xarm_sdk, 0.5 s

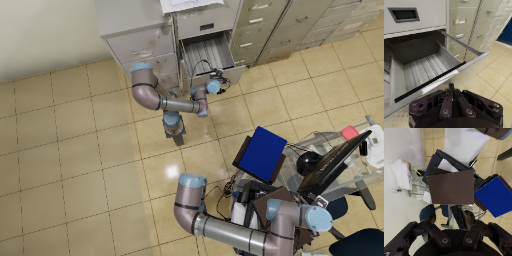R 482 -413 1336, 28 -24 -93, -1 97 -25, 88. L 423 538 959, 39 55 -74, 82 -58 0, 0. Camera 39 -107 2306, 6 23 -97, 97 -26 0
right.set_servo_cartesian([481.6, -412.5, 1336.0, -165.1, 15.6, -175.4])
right.set_gripper_position(850)
left.set_servo_cartesian([423.4, 537.5, 958.6, 179.8, -42.3, 54.9])
left.set_gripper_position(0)

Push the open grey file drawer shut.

right.set_servo_cartesian([481.6, -412.5, 1335.9, -165.0, 15.6, -175.4])
left.set_servo_cartesian([424.3, 710.4, 958.8, 179.9, -42.6, 54.9])
left.set_gripper_position(3)
